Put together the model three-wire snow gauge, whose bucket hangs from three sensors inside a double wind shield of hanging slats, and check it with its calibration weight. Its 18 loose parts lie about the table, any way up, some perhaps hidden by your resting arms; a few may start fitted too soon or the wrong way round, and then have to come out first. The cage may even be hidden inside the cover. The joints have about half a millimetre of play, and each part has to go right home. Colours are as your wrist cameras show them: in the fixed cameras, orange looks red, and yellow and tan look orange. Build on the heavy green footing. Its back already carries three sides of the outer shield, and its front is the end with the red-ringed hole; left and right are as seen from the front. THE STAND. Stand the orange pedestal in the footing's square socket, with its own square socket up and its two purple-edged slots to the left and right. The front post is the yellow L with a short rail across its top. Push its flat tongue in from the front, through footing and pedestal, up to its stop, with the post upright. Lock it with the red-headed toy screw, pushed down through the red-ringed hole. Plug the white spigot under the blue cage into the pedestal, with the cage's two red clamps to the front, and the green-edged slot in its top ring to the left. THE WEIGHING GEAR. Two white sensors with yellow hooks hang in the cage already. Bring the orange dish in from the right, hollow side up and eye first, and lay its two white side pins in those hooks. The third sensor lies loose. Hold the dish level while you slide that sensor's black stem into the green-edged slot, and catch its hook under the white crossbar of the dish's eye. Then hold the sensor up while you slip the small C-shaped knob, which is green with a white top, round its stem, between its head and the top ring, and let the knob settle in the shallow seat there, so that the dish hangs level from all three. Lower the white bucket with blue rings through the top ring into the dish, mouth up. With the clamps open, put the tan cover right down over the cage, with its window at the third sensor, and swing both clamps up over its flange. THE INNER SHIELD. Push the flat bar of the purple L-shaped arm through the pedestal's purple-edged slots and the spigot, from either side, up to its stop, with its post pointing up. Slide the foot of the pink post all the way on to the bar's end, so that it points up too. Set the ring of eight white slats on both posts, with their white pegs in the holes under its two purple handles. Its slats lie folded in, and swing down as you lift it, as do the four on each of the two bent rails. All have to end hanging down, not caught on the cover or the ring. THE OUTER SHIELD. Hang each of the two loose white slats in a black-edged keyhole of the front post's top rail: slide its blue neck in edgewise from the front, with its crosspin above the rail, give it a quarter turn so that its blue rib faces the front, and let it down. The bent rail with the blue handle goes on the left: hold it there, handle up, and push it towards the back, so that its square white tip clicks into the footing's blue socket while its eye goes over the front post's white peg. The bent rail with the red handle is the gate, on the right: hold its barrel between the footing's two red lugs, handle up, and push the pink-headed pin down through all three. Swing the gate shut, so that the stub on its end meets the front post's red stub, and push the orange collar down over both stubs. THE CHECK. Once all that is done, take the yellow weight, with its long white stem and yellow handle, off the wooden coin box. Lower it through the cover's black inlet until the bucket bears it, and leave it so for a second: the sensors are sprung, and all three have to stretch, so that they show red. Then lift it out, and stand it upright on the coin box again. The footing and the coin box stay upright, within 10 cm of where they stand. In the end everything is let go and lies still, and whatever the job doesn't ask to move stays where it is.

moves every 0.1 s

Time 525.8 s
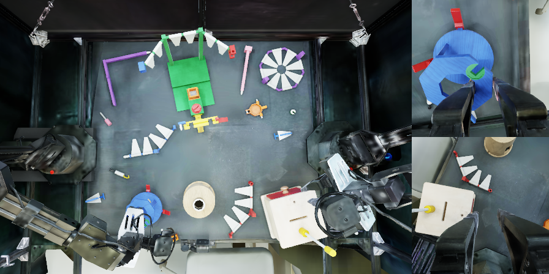C584 R557643230452585479456498590024 L450692202500600501486501401022

L500470500
L497453503
L493443506498500497490
L484439513498500497490
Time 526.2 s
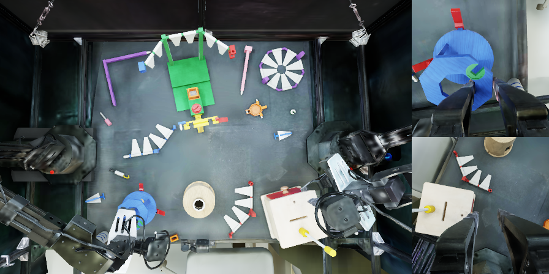C584 R557643230452585479456498590024 L446678205499600502486501401022

L478439519
L472441523
L470444526
L467447528
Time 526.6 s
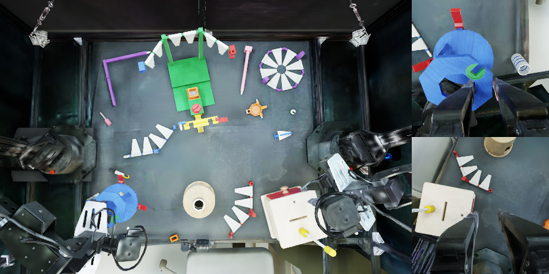C584 R557643230452585479456498590024 L436659214500600501486501401022

L466450530499501499490
L477457532499508499490
L489464534499515499490
L505475530499519499490
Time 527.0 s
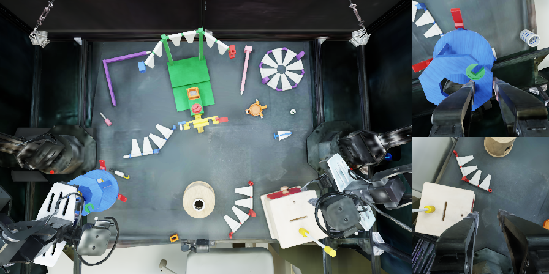C584 R557643230452585479456498590024 L427645225501600500472501404021

L516483526499519500490
L523490521500520500490
L526493520500520500490
L526495520500520500490
